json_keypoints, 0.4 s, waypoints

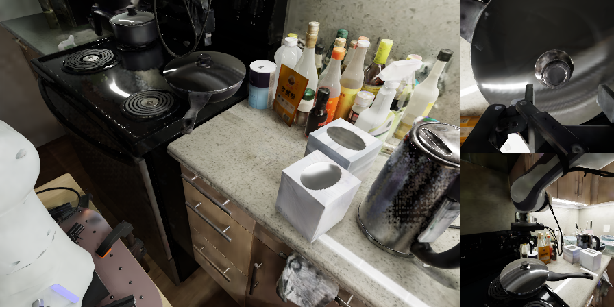R 606 254 225, 5 3 -100, 34 94 5, 70. Camera 73 -393 534, 52 52 -68, 71 -71 0
{"arm": {"points": [600.8, 249.7, 345.1, 591.2, 211.1, 223.2, 621.6, 296.2, 227.4]}}

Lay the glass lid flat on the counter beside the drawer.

{"arm": {"points": [603.2, 249.2, 282.5, 591.9, 211.1, 160.7, 622.1, 295.7, 164.6]}}
